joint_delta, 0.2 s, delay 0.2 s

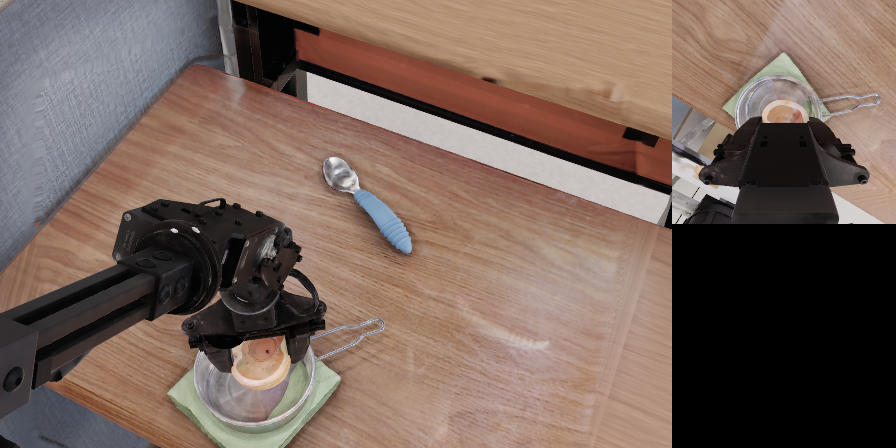R joints 4 -6 43 6 47 -37, 237 25 70, 4 4 -100, 59 -81 -1, 45. Camera 18 -152 607, 53 27 -81, 45 -89 0

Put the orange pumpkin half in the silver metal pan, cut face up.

R511514523505460489455
